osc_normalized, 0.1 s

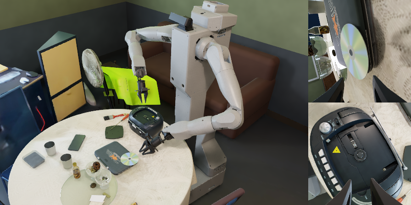R 362 -105 226, 18 49 -85, 95 -32 1, 25. L 561 194 67, 84 -20 -51, -50 12 -86, 38. Camera 1220 1334 1364, -46 -69 -56, -83 55 0

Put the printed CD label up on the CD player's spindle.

[0.008, 0.001, 0.004, -0.001, 0.003, 0.001, 0.47, 0.006, 0.000, -0.015, 0.004, -0.002, 0.004, 0.22]
